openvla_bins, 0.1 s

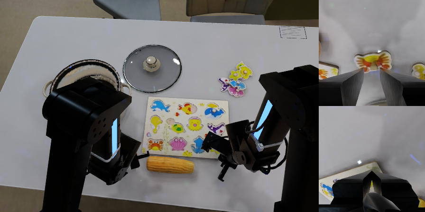R 220 159 836, -4 18 98, -53 83 -17, 0. L -113 179 845, 0 10 99, -97 26 -2, 24. Camera 850, -6 -46 -89

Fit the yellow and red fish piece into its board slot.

128 128 128 128 128 128 0 128 127 125 128 128 128 89
